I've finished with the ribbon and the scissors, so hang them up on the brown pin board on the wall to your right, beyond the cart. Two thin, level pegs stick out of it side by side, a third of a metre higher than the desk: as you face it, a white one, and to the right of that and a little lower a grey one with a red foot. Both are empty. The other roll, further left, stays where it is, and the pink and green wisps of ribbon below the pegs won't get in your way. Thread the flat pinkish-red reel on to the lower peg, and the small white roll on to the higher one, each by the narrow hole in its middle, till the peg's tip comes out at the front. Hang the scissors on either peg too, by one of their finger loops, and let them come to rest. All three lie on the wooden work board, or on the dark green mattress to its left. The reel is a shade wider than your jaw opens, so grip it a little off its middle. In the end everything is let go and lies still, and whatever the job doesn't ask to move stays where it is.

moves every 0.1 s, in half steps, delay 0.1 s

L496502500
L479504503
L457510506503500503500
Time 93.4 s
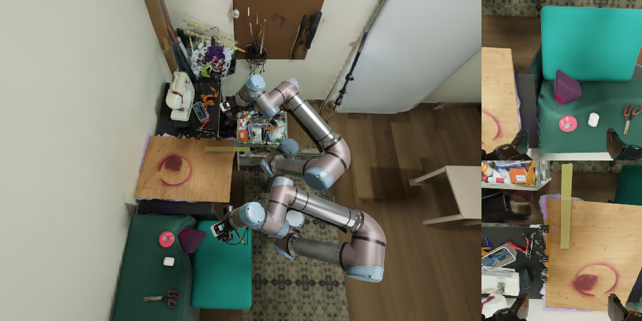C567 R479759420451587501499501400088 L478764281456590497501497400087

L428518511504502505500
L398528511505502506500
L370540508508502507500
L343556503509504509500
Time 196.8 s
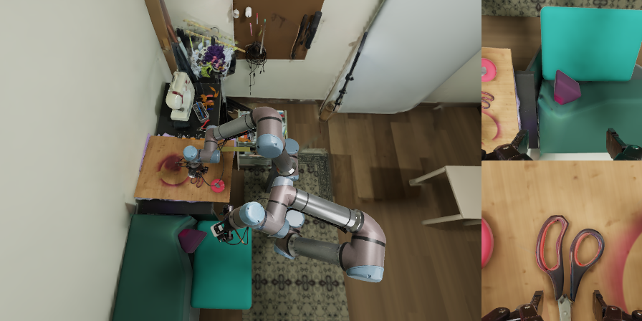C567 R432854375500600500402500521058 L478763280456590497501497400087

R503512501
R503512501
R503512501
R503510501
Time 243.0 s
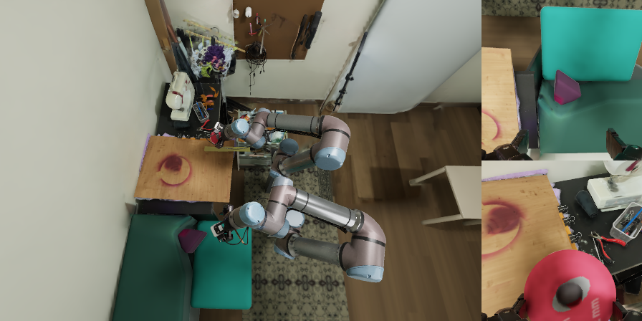C567 R467806417455586524540495591085 L478763280456590497501497400087

R503432595506522524490
R503450569506516517490
R503470540502510510490
R503484521502506505490
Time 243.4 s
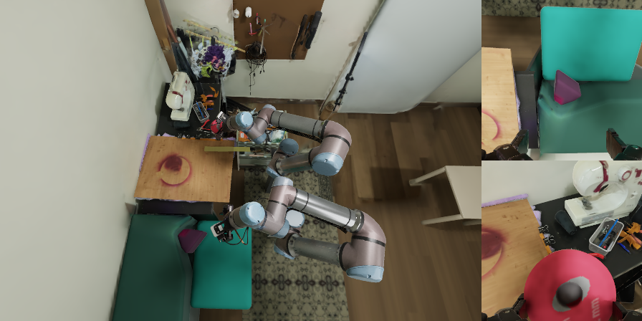C567 R467798428450581530548497587085 L478763280456590497501497400087

R502490510
R500494504
R501496502
hold
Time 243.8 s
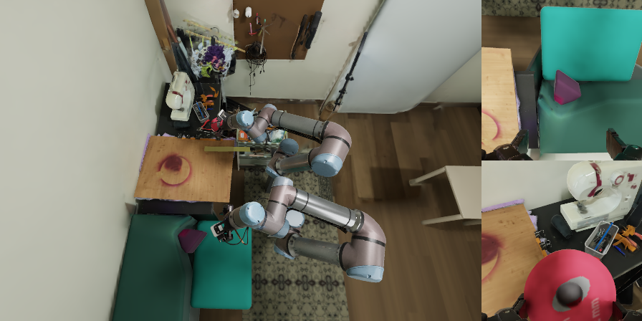C567 R467797429450580532550497587085 L478763280456590497501497400087

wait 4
R494496507
R479482536502504504490
R457462581506512508490
R432436641510520513490
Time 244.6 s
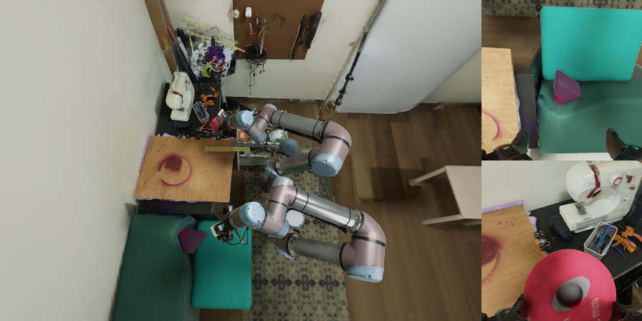C567 R466796431449580533551497586085 L478763280456590497501497400087

R408412704515528519490
R424424677515524518490
R417414729518530520490
R420406784522538525490
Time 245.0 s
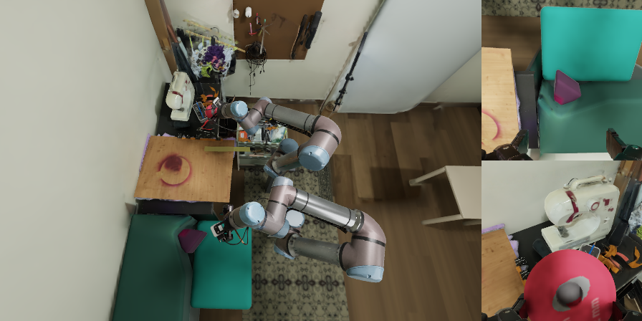C567 R456787452448574542559496581085 L478763280456590497501497400087

R437424739518532520490
R443418802524538524490
R464440731519528518490
R477436800525536522490
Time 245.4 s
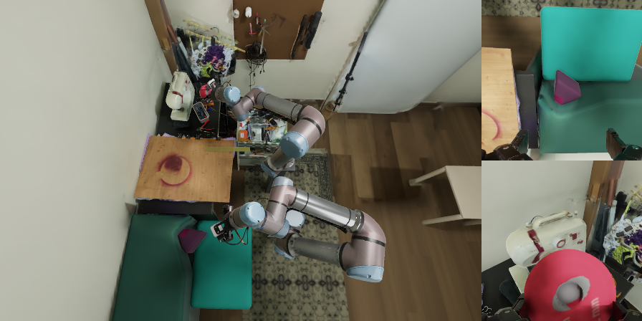C567 R448777484448565556571496571085 L478763280456590497501497400087

R489454733519528518490
R508452810527538521490
R513466742521530517490
R544468816529538520490
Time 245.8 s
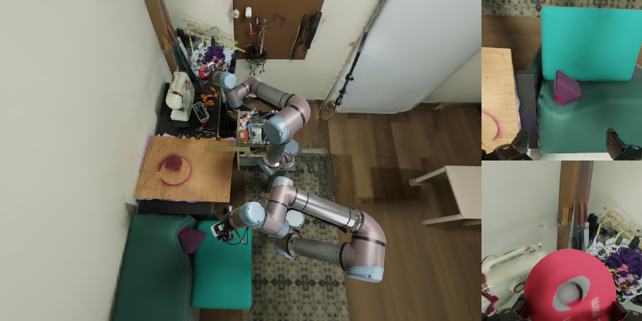C567 R447771515452555568580496560085 L478763280456590497501497400087

R541478747522530514490
R581484815530538517490
R570492743522530514490
R615502803530540517490
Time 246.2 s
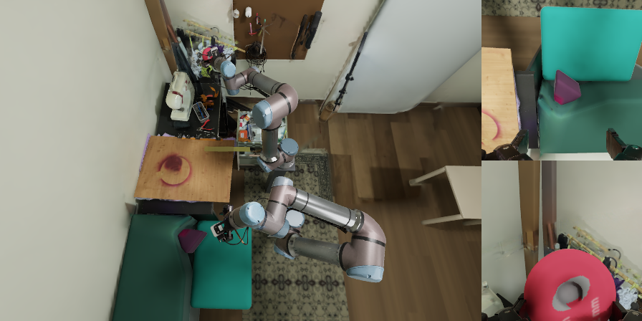C567 R453768549459544580588496548085 L478763280456590497501497400087

R596504731523530512490
R646518783531538515490
R619518714525530511490
R670532755530536513490
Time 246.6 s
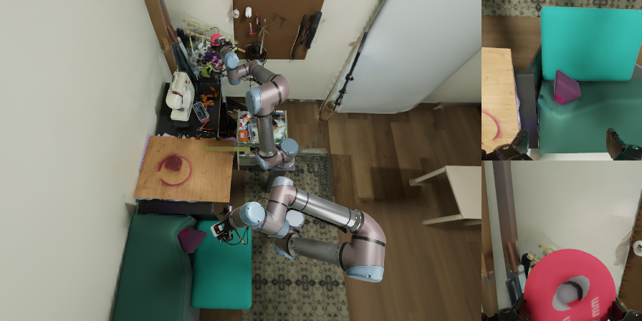C567 R466769580468533589594496534085 L478763280456590497501497400087

R637528691524528509490
R687544719528534509490
R648538662521526508490
R690552682527532507490
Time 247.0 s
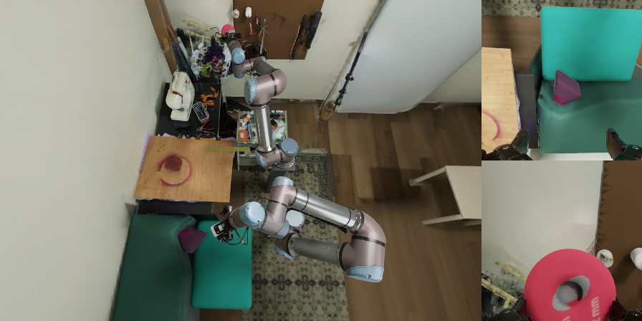C567 R484773605479521595598497522085 L478763280456590497501497400087

R649542635520524506490
R684554645525528506490
R705564642527530506490
R668554610521524504490
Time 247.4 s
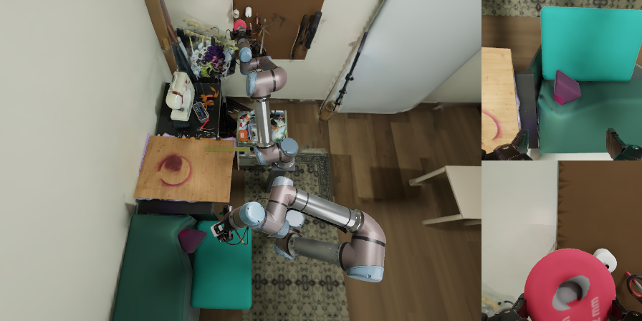C567 R504778623490511599599499511085 L478763280456590497501497400087

R673558602521524504490
R655554581519522503490
R627544563514518502490
R591532542510512502490
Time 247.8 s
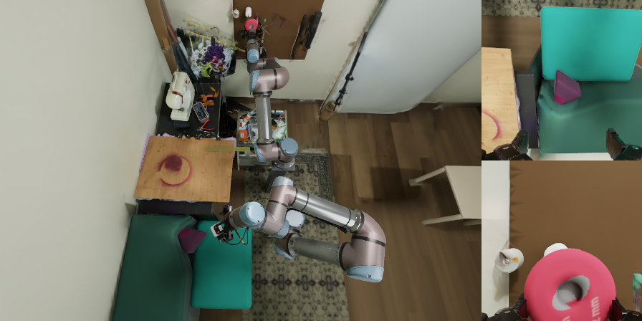C567 R524785635499503600600499501085 L478763280456590497501497400087

R557520525505508502490
R533512514
R517506508
R509504505
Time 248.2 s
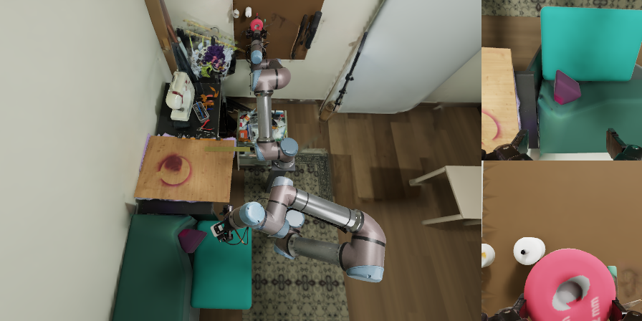C567 R530787637502501600600500498085 L478763280456590497501497400087

R506504504
R505502502
hold
hold
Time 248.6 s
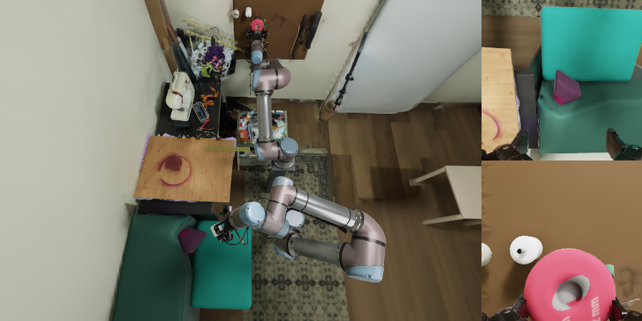C567 R531787638503500600600500497085 L478763280456590497501497400087

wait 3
R498500501
R497502503
R498502505
R499502507
R498504505
R499502507
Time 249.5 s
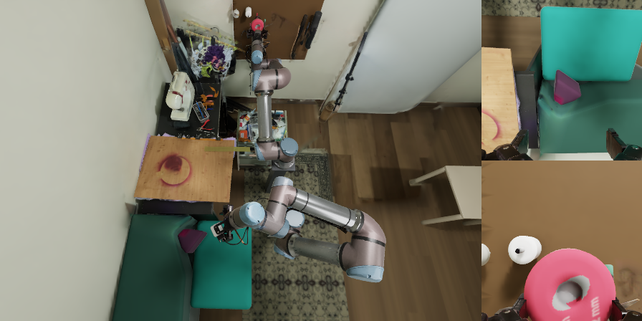C567 R531787638503500600600500497085 L478763280456590497501497400087

R499502507
R499500507
R500500504
R500500504
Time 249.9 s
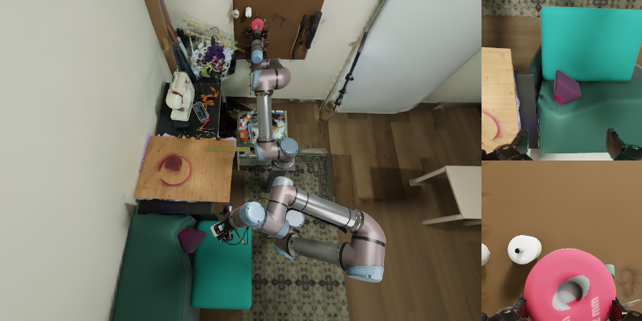C567 R531787639503500600600500497085 L478763280456590497501497400087

R500502504
hold
R500500504
R499502503
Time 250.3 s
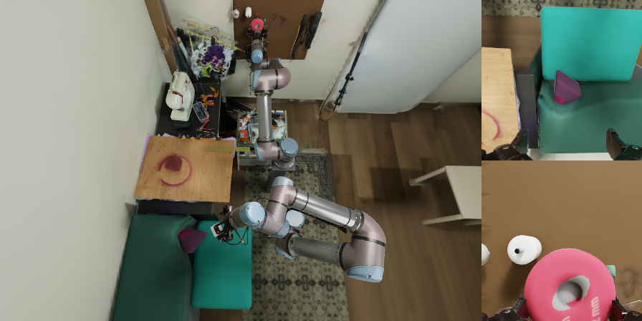C567 R531787639503500600600500497085 L478763280456590497501497400087

hold
R501502502
R501500502
hold
R501500502
hold
R501498502
R499500503
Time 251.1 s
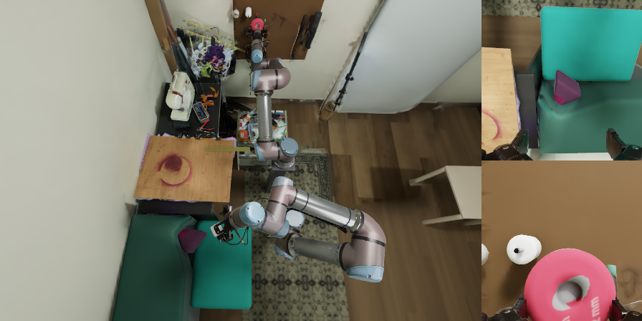C567 R531787640503500600600500497085 L478763280456590497501497400087

R499502503
R499500503
hold
hold
hold
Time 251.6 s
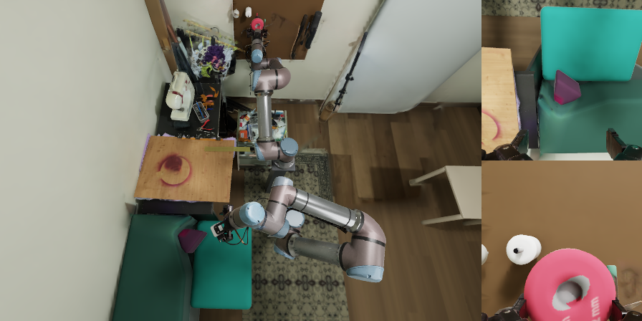C567 R531787640503500600600500497085 L478763280456590497501497400087

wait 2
R500500509
R500500515
R501500522
R501500526
R501500526
R503500525
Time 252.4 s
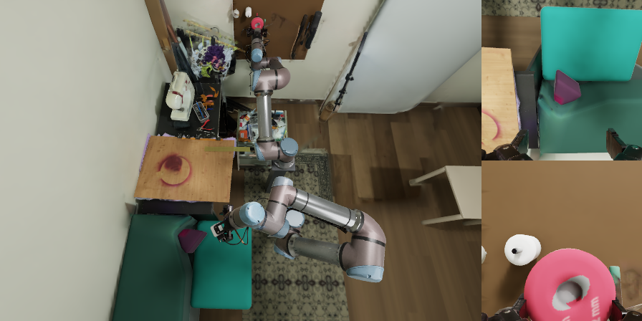C567 R531788643503500600600500497085 L478763280456590497501497400087

R502500523
R503500521
R502500519
R501500517
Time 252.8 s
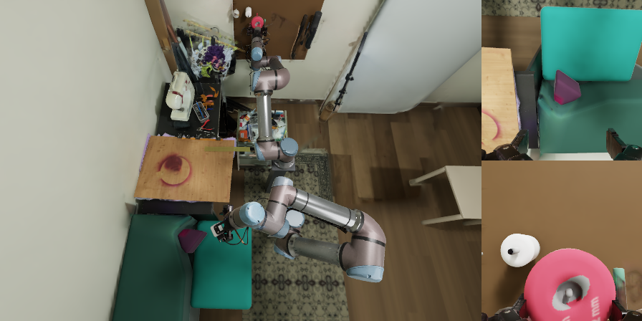C567 R531788646503500600600500497085 L478763280456590497501497400087

R503500516
R502500514
R501500513
R501500513
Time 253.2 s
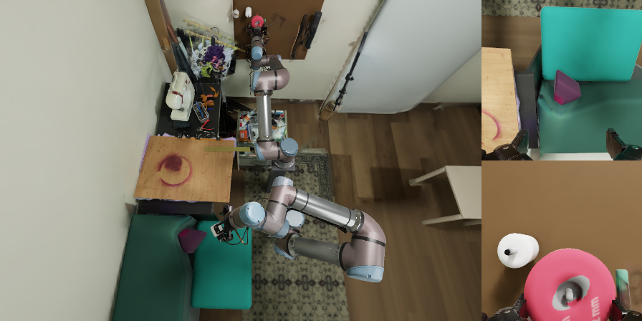C567 R531787648503500600600500497085 L478763280456590497501497400087

R502500510
R502500510
R501500508
R501500508
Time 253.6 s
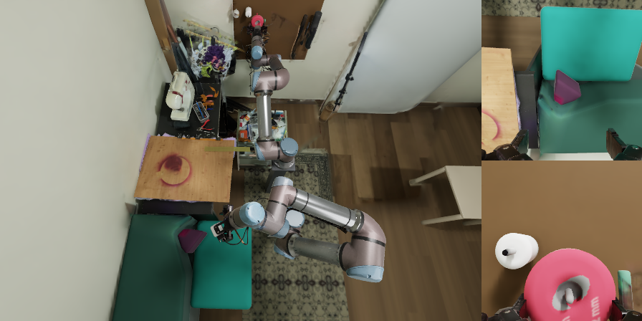C567 R531787649503500600600500497085 L478763280456590497501497400087

R501500508
R501500508
R501500508
R501500508
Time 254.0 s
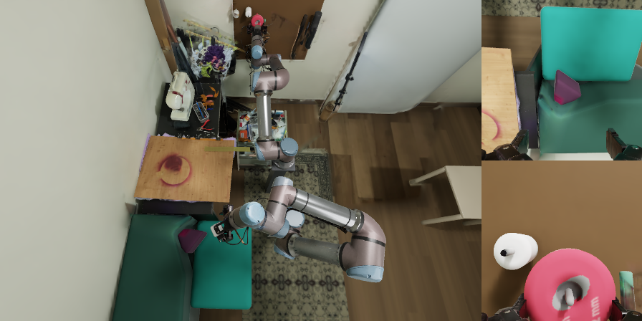C567 R531787650503500600600500497085 L478763280456590497501497400087

R502500510
R501500508
R501500506
R502500504
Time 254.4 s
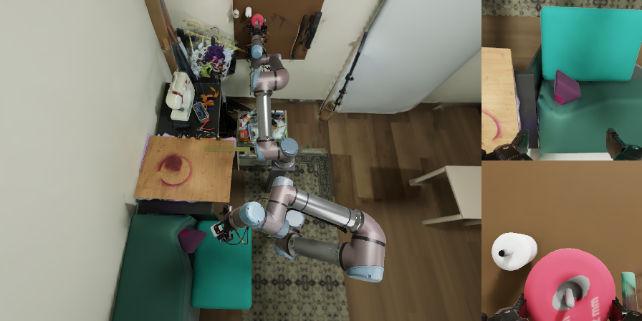C567 R531787651503500600600500497085 L478763280456590497501497400087

hold
hold
hold
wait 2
R500500500500500500514
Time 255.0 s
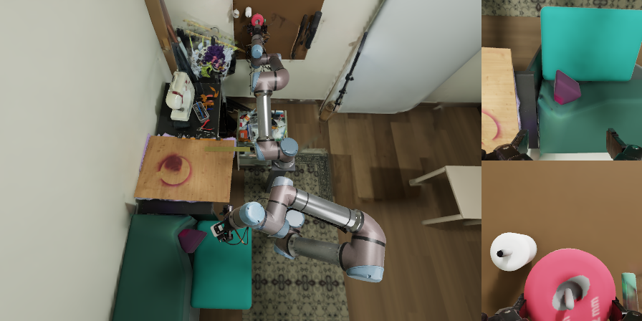C567 R531787651503500600600500497085 L478763280456590497501497400087

hold
hold
hold
hold
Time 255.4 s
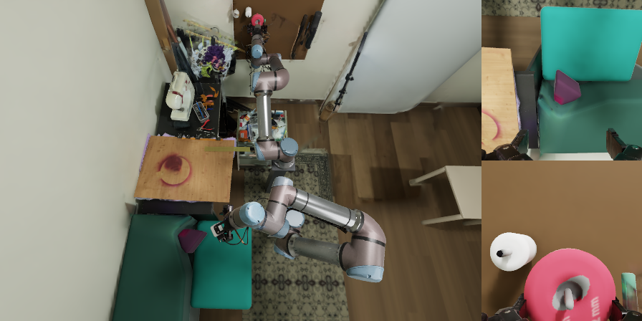C567 R531787651503500600600500497088 L478763280456590497501497400087

hold
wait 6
R500498489
R498496477
R500494465
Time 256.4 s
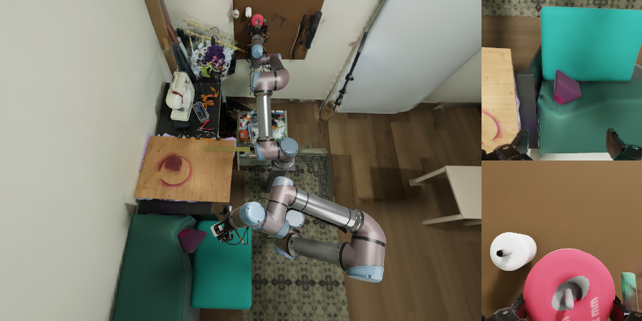C567 R531788651503501600600500497088 L478763280456590497501497400087

R500486456
R497486451
R497488460
R496466438
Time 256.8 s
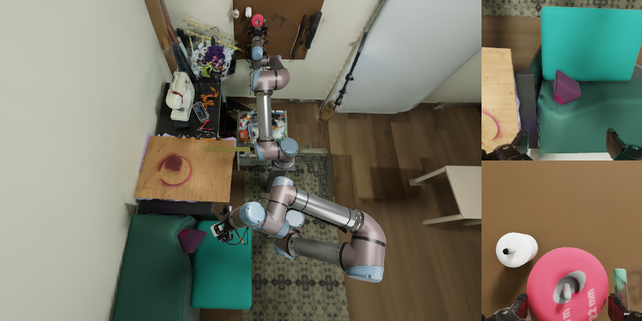C567 R532787646503501600600500497088 L478763280456590497501497400087

R495444417
R496424394
R496410379
R496426403
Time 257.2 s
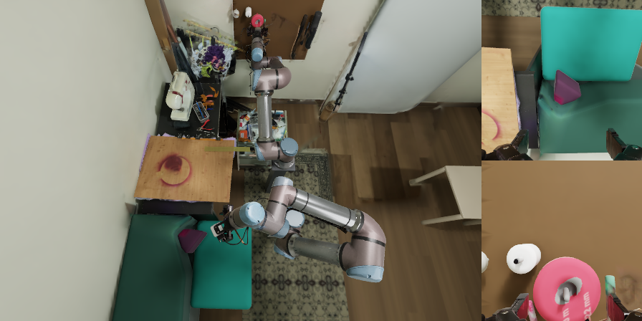C567 R531781636503501600600500497088 L478763280456590497501497400087

R497446431
R497466460
R499480478
R500488489
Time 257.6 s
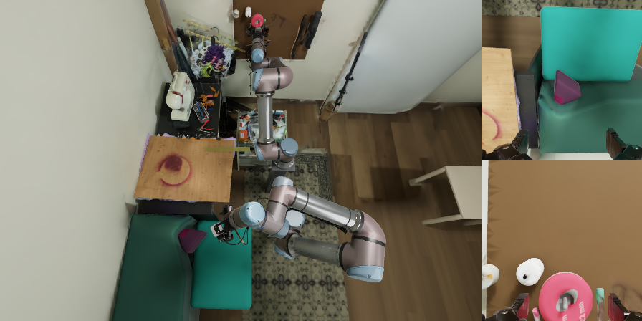C567 R531776628503501600600500497088 L478763280456590497501497400087

R499492494
hold
hold
R500502504
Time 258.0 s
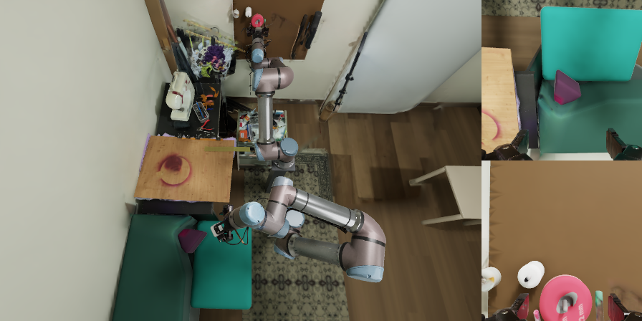C567 R531774627503500600600500497088 L478763280456590497501497400087

R500504504
R500504504
R500504504
R499508503
R499506503
